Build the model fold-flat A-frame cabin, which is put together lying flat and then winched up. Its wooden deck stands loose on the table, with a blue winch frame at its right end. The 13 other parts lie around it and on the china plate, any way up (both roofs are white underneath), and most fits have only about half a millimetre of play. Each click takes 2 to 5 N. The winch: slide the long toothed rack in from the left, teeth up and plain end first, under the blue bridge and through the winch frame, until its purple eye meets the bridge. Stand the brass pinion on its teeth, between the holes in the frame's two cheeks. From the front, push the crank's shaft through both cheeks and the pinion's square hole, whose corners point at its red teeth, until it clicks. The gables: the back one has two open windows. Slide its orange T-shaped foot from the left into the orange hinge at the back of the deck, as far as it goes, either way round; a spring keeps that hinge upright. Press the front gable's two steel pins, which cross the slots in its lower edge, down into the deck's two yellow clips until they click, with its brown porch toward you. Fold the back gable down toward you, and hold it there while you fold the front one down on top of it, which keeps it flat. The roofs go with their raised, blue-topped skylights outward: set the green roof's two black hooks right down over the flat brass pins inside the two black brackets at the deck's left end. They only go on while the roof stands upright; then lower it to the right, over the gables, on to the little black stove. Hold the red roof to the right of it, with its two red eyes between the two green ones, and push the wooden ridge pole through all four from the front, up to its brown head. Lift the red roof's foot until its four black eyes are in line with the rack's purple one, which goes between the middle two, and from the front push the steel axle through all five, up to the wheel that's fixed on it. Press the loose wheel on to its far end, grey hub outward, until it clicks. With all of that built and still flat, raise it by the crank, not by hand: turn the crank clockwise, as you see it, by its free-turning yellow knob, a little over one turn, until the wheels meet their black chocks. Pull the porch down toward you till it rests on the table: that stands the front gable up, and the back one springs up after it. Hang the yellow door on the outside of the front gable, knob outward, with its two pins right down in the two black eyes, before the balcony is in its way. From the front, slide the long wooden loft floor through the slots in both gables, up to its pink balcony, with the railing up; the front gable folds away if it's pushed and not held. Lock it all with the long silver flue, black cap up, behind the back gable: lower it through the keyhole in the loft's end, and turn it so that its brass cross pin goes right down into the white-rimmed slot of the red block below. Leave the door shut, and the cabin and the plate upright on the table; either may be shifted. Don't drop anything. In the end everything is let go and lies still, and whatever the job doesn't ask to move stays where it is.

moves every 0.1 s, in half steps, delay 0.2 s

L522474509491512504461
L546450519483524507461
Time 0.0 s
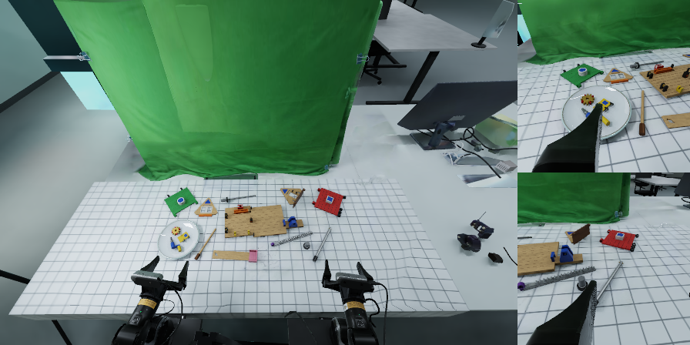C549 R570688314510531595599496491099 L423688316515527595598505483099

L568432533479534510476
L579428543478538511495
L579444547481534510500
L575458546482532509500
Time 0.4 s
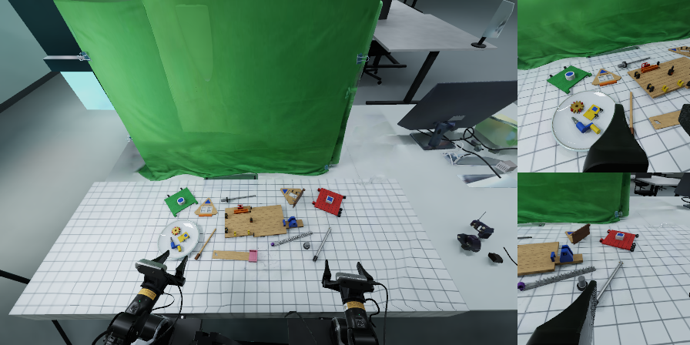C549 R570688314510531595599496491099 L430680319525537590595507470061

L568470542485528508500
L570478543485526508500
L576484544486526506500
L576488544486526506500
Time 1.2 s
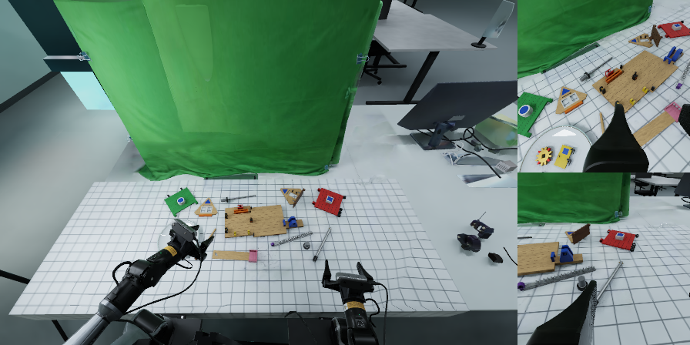C549 R570688314510531595599496491099 L453671335545554571580510441061

L584516534488522505500
L582518533488522505500
L584522530490522506500
L586524526491522504500
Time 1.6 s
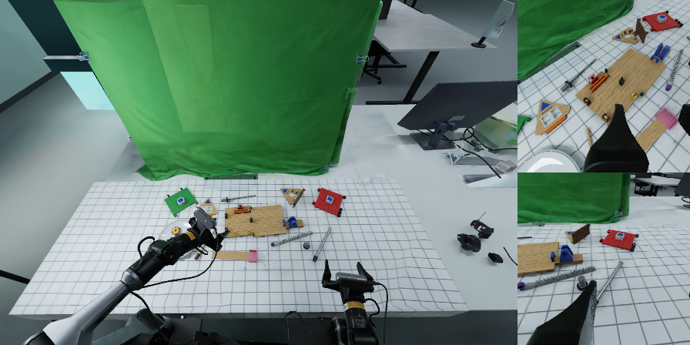C549 R570688314510531595599496491099 L466674341551561560572508431061

L585528523491522504500
L584532521491522504500
L584536516491520504500
L583538514491520504500
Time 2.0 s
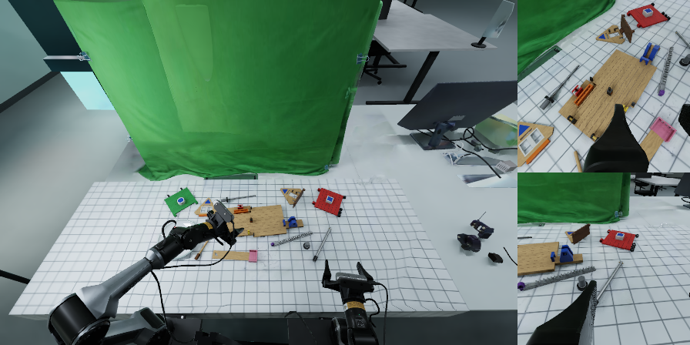C549 R570688314510531595599496491099 L479679346555566551563507423061

L582544511491520504500
L581546508491520504500
L580546503492520503500
L579550500492518503500
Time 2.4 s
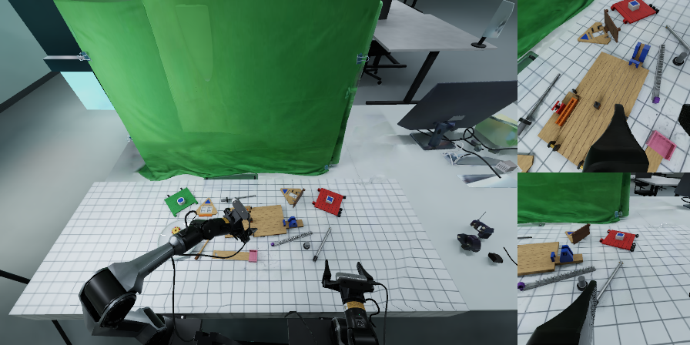C549 R570688314510531595599496491099 L491685350558570542555505416061

L578552497494518503500
L577552495494518503500
L573554493494518503500
L573556490494518503500
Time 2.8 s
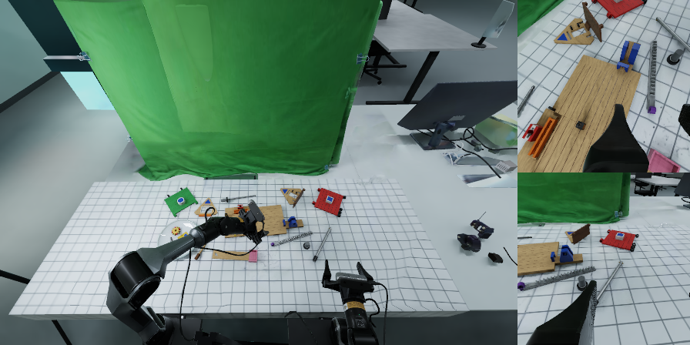C549 R570688314510531595599496491099 L503694351560573534546503411061

L569554488494516503500
L551538488495512502500
L540532487496510500500
L536528487496510500500
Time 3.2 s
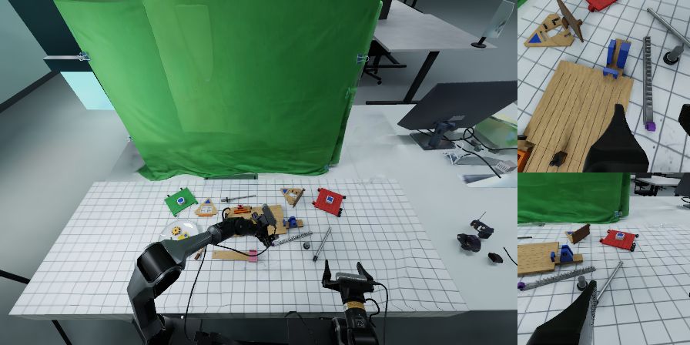C549 R570688314510531595599496491099 L513704350560575527538502408061

L536528487496510500500
L534524486496508500500
L530520486496508500500
L524516488496506500500
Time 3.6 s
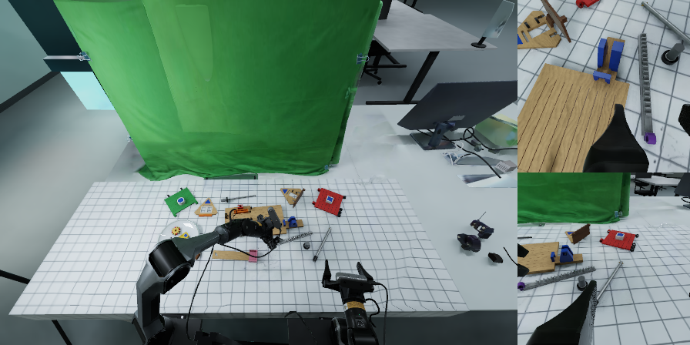C549 R570688314510531595599496491099 L518709350561576523535501406061

L523514487496506500500
L522514489496506500500
L523514487496506500500
L520514488497506501500
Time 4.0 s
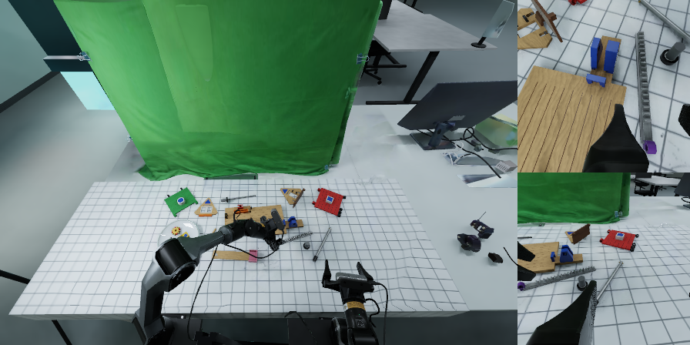C549 R570688314510531595599496491099 L520711349561576521533500405061

L517510489
L513504489
L512502490
L509502491
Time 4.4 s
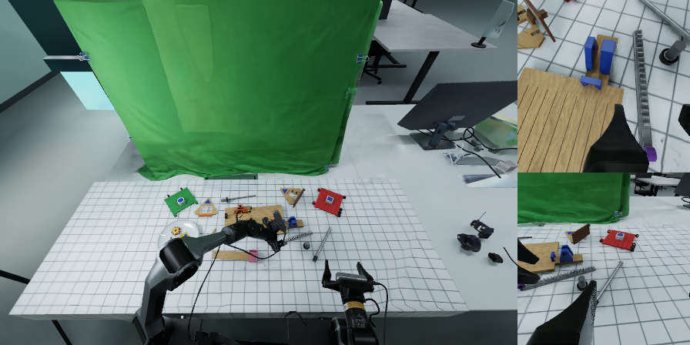C549 R570688314510531595599496491099 L522713348561577520531500405061

L509500491
L509500491
L508502493
L505502496
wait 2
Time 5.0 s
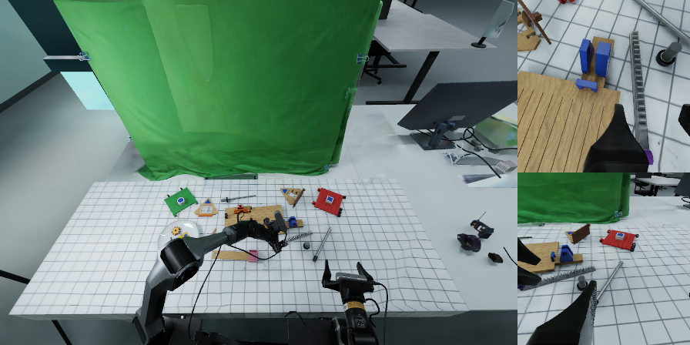C549 R570688314510531595599496491099 L523713347561577519530500405061

hold
hold
L512510504501500498465
L523520507501500498465
L527524509501500498479
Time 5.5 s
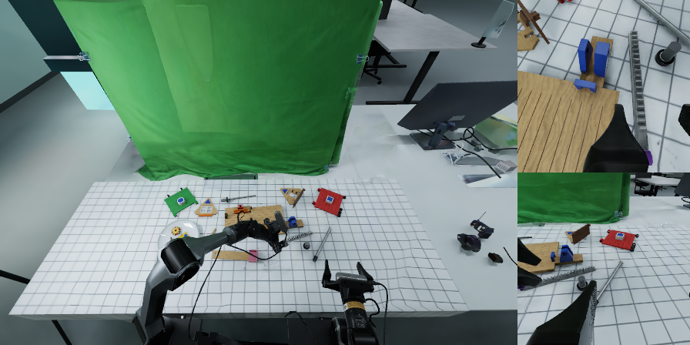C549 R570688314510531595599496491099 L523714347561577518530499405054

L520516508
L517512511
L514508512
L514510512
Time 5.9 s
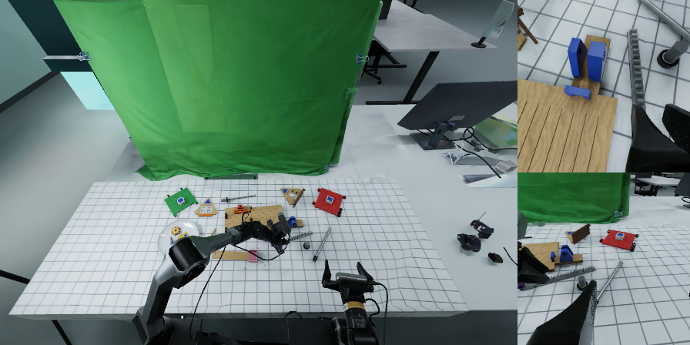C549 R570688314510531595599496491099 L527718347561577517528498404026

L510506512
L510506512
L511508513
L512508511
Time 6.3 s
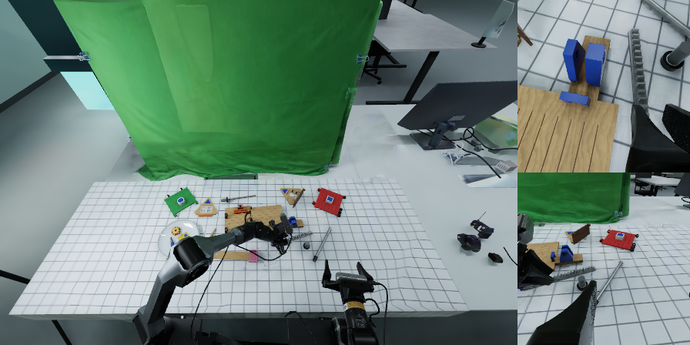C549 R570688314510531595599496491099 L529720348561577516528498404026

L509504509
L504500509
L502496510
L502496510502496496500
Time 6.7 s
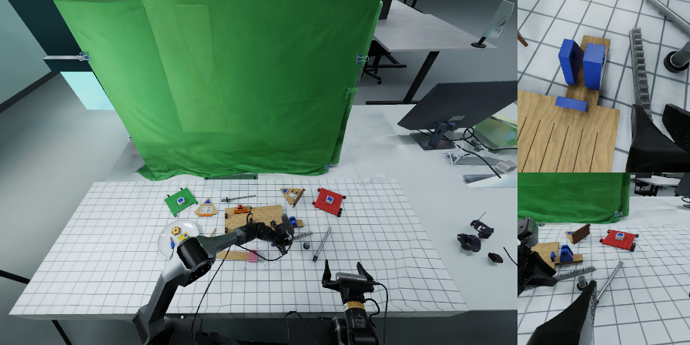C549 R570688314510531595599496491099 L530722348561577516528498404026

L502496510502494496500
L502496510
L498498508
hold
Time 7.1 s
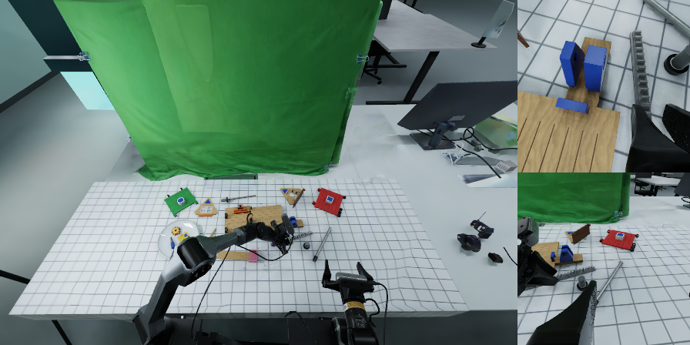C549 R570688314510531595599496491099 L530721349562577517529498404026

hold
hold
hold
L498502499499500502474
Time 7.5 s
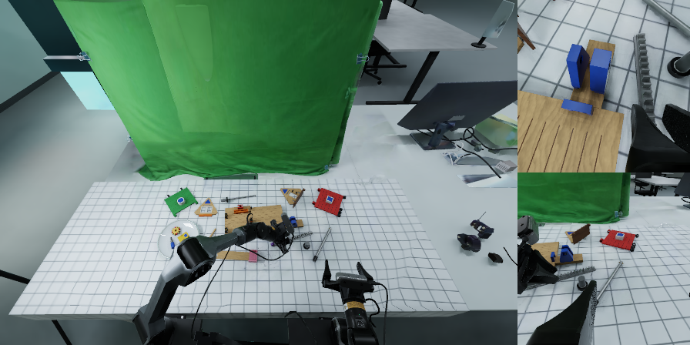C549 R570688314510531595599496491099 L531721350562576519530499405026

L500500500500500500474
L500500500500500500489
L500500500502502501493
L500500500500500500493
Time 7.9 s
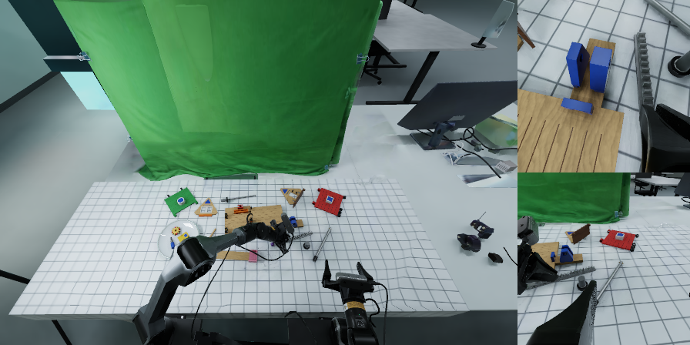C549 R570688314510531595599496491099 L530721349562576519530499405008

L500500500500500500493
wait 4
L497476501
L495452502501502498493
L479424510501504498493
L465400520502506496493
L447406529502508496493
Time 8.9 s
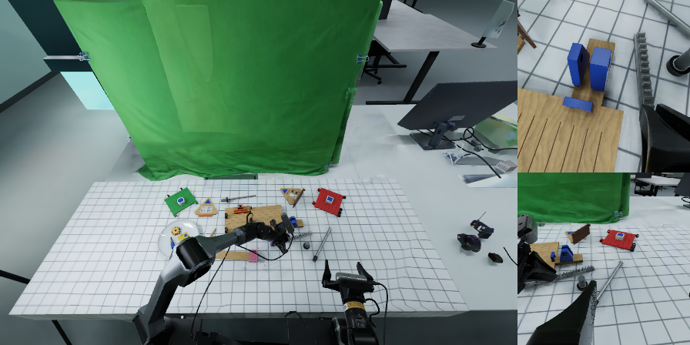C549 R570688314510531595599496491099 L530719349561577518529499404008

L433420538503508499493
L431438534504510502493
L426462529501512503493
L422480529501514503493
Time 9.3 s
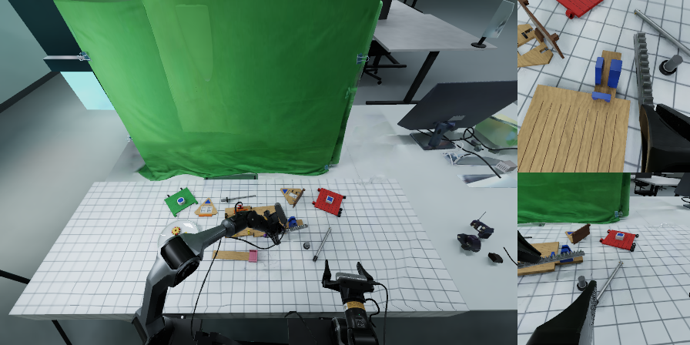C549 R570688314510531595599496491099 L522707353563576516526499403008

L422492529499514502493
L425508524498514499493
L429516520497514496493
L438518515497514496493
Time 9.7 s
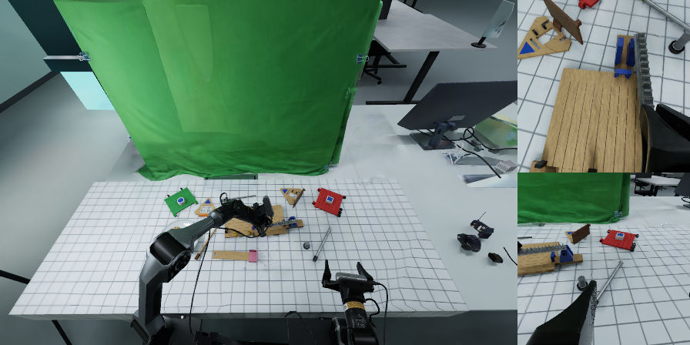C549 R570688314510531595599496491099 L509705360562578513519500402008

L455514508497510496493
L467520503497508496493
L475526501497506496493
L480528499496506495493
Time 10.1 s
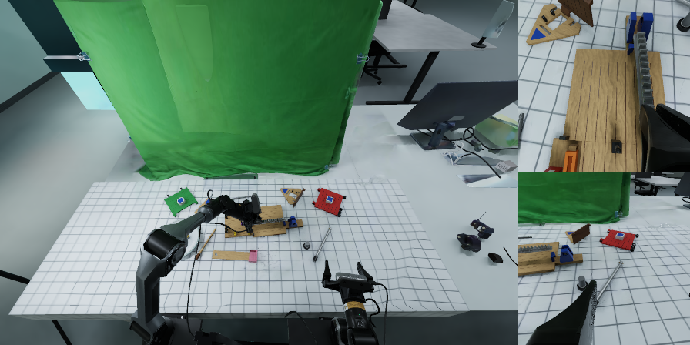C549 R570688314510531595599496491099 L498708364563577510514502401008

L483524498496506495493
L489520499495504497493
L496516495
L501516494
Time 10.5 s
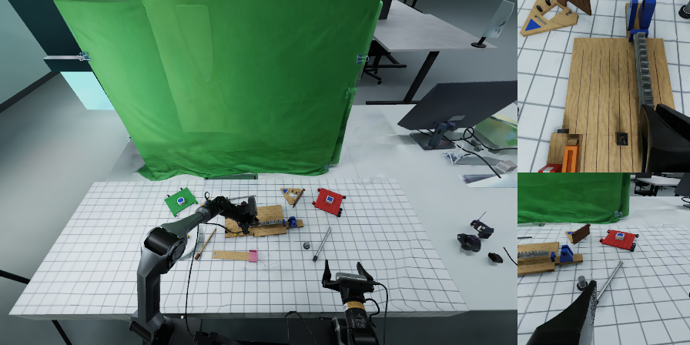C549 R570688314510531595599496491099 L495712364564576508511502401008

L501516494
L500516496
L501512498
L501506498
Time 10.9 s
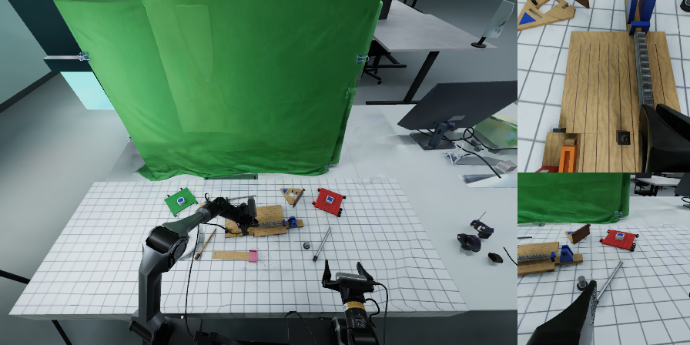C549 R570688314510531595599496491099 L495715364564577507510500401008

hold
hold
hold
L501500503498496499493
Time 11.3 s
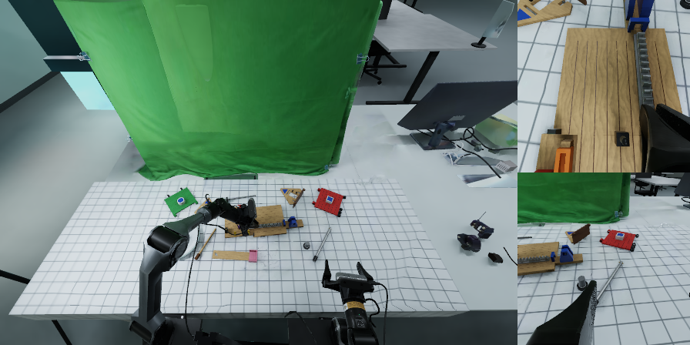C549 R570688314510531595599496491099 L495716363564576506510500400008

L504502502
L505504503500496500493
L506504501
L504504500
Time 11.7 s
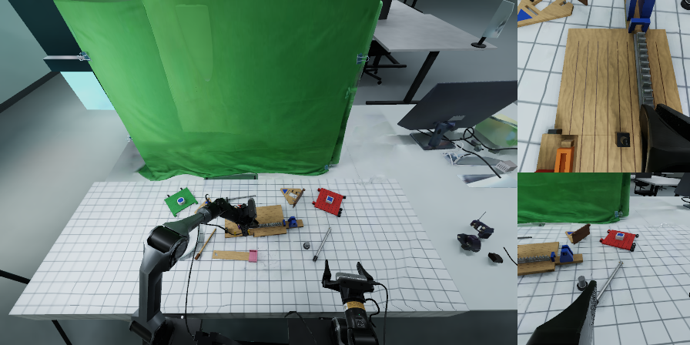C549 R570688314510531595599496491099 L495716364564576507510500401008

L505502498
L506502497
L506500497
L505500496
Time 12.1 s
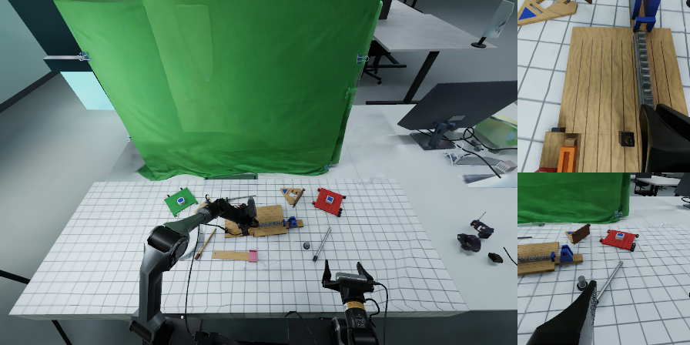C549 R570688314510531595599496491099 L495717364564576508512501401008

L505502496
L505502496
hold
hold
hold
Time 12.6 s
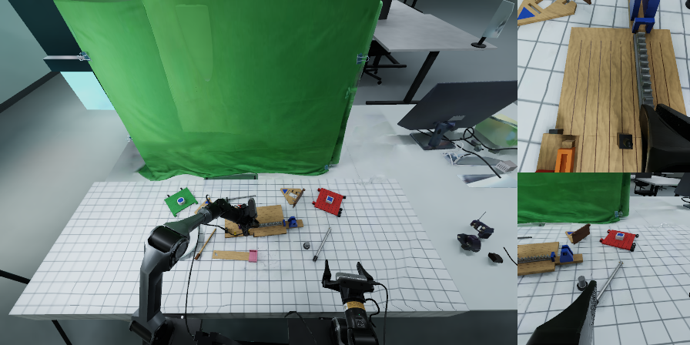C549 R570688314510531595599496491099 L496717364564576508512500401008

hold
L500500500
L501500498
hold
hold
hold
hold
L501500498501500498493
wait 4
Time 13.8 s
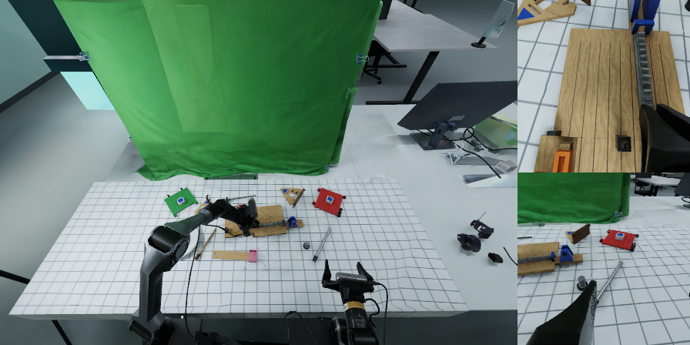C549 R570688314510531595599496491099 L496717364565576508513500401008

hold
L503500499
L506500501
L511500501
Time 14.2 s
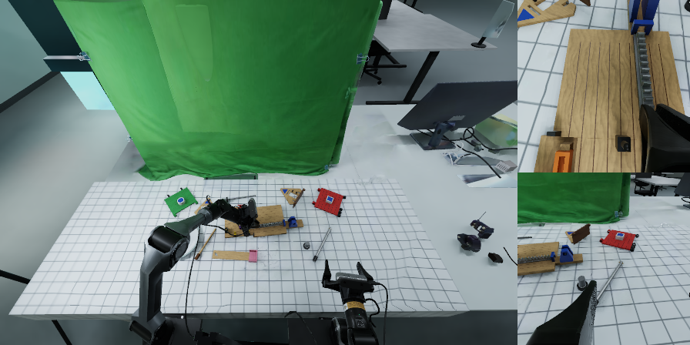C549 R570688314510531595599496491099 L496717364565576508512500401008

L512500502
L517500502
L516500504
L511500506
L506500505
L503500506
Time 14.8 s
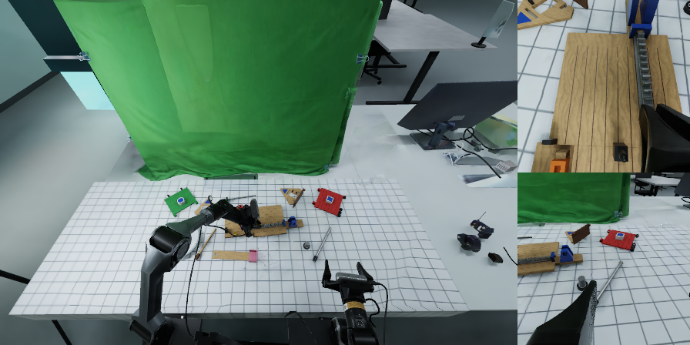C549 R570688314510531595599496491099 L498717363565576508512500401008

L503500506
L502500505
L500500504
hold
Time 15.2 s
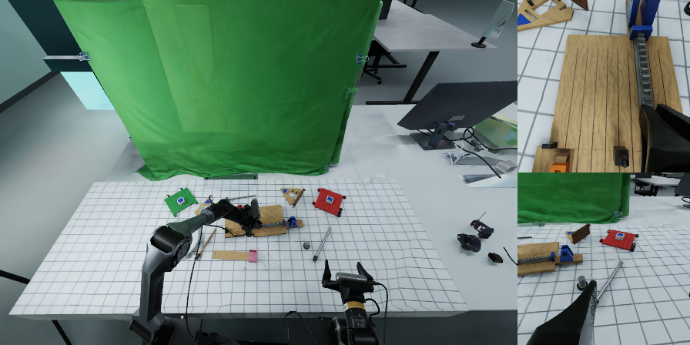C549 R570688314510531595599496491099 L499717364565576508512500401008

hold
hold
L505500503
L513498505
L518498505
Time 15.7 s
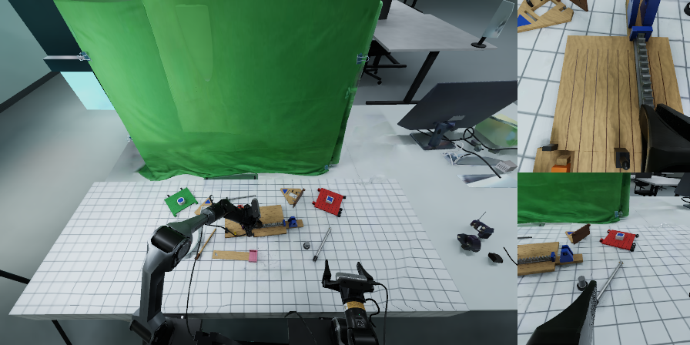C549 R570688314510531595599496491099 L499717364565576508512500401008

L521498502
L521498502
L523498503
L529498504
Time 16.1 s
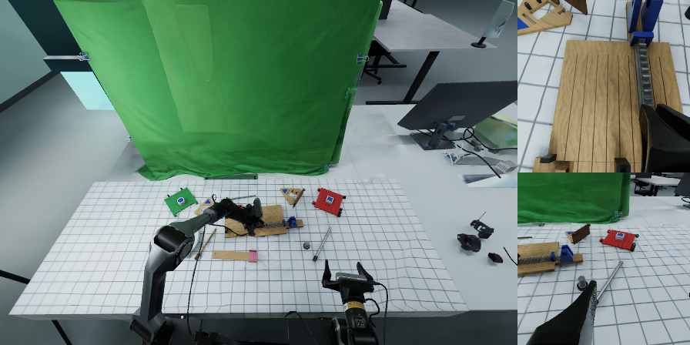C549 R570688314510531595599496491099 L502717364565576507512499401008

L534498504
L540498505501498498493
L545498505
L532498503
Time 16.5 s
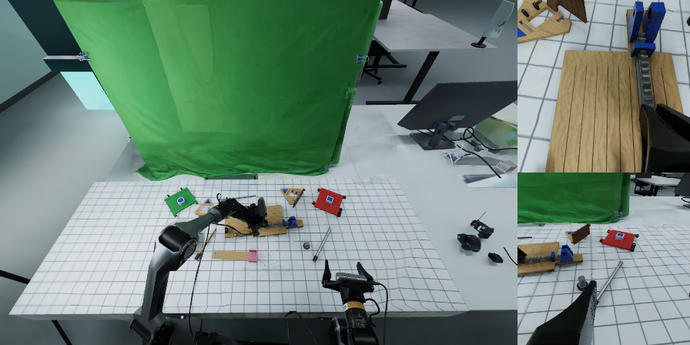C549 R570688314510531595599496491099 L507717365565576507512499401008

L530498502
L529498501
L530498502
L521498502
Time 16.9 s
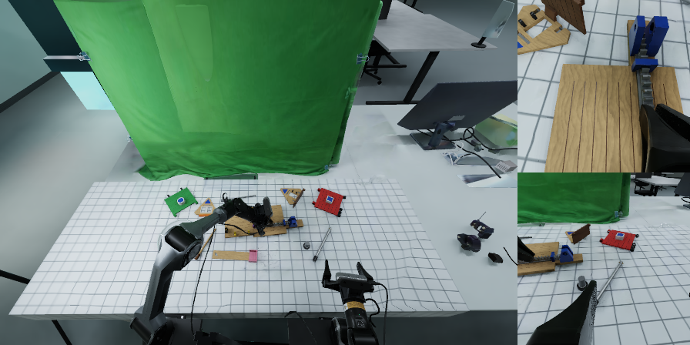C549 R570688314510531595599496491099 L512717365565575507512499401008

L520498501
L520498501
L521498499
L521498499501500498493
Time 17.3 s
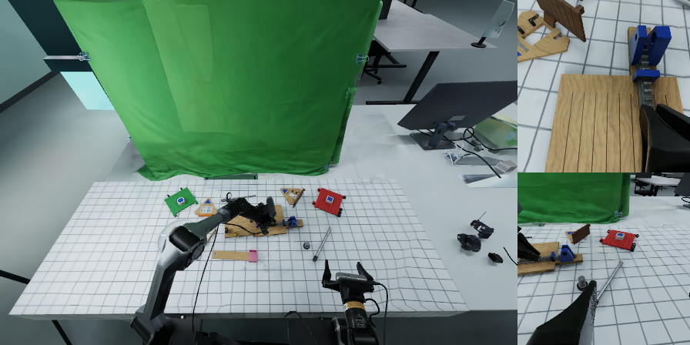C549 R570688314510531595599496491099 L515717366565576507512499401008

L521498499
L519498498
L512498499
L508498497
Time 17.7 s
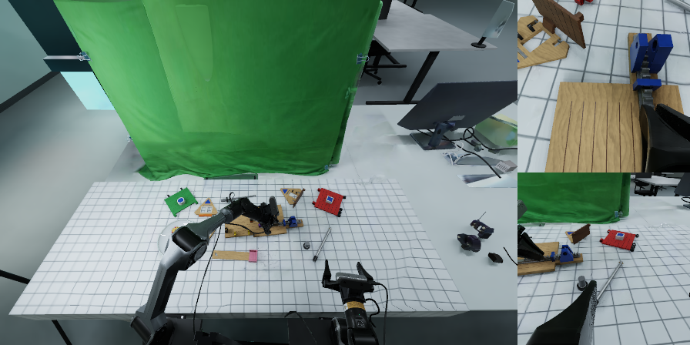C549 R570688314510531595599496491099 L518717366565575508512499401008

L505498498
L504500497
L504498497
L504498497
L504500497
L504500497
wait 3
L503500499500502500514
L501500498500502500513
L501500498500500500509
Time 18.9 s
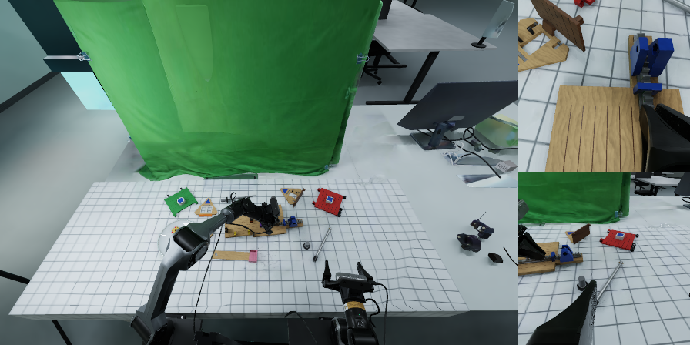C549 R570688314510531595599496491099 L519717366565575508512500401009

L496498503
L495496506
L495496504
L495498504
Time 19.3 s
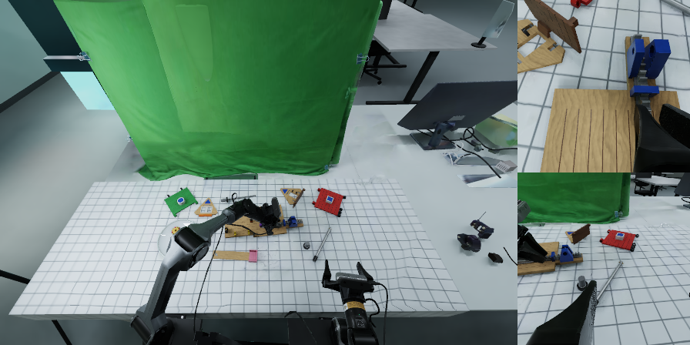C549 R570688314510531595599496491099 L520717365565575507512499401019

L495498504
L495498504
L496498503
hold
L476498499500500504500
L454498499499500511500
L437500497497500514500
L433498495498502517500
L438498490496502516500
L447498486496504516500
